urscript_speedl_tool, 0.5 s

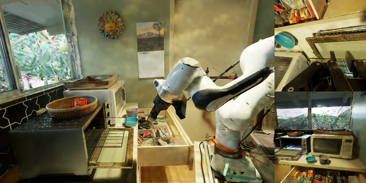R 49 289 625, -41 80 43, -37 28 -89, 25. Camera 740, -1 22 97, 100 4 0

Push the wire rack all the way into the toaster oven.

speedl(in_tool([-0.028, 0.051, 0.048, 0.02, -0.27, -0.06]), a=5)
rq_move(255)
